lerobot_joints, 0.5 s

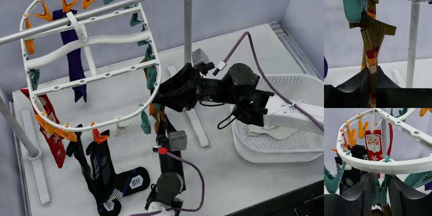R joints 44 103 86 31 -28 9, 340 140 388, 29 93 22, 96 -29 -2, 19. L joints -42 77 23 80 -28 13, 329 126 281, 90 -18 39, -19 -98 -1, 6. Camera -130 296 1097, 51 -18 -84, -34 -94 0
{"right_j1.pos": 44.1, "right_j2.pos": 103.1, "right_j3.pos": 86.4, "right_j4.pos": 31.0, "right_j5.pos": -28.3, "right_j6.pos": 8.8, "right_grip.pos": 22, "left_j1.pos": -41.7, "left_j2.pos": 77.1, "left_j3.pos": 22.8, "left_j4.pos": 80.4, "left_j5.pos": -28.0, "left_j6.pos": 13.2, "left_grip.pos": 8}

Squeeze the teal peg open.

{"right_j1.pos": 44.1, "right_j2.pos": 103.1, "right_j3.pos": 86.4, "right_j4.pos": 31.2, "right_j5.pos": -28.6, "right_j6.pos": 8.3, "right_grip.pos": 15, "left_j1.pos": -42.2, "left_j2.pos": 77.1, "left_j3.pos": 17.4, "left_j4.pos": 82.3, "left_j5.pos": -27.9, "left_j6.pos": 11.0, "left_grip.pos": 0}
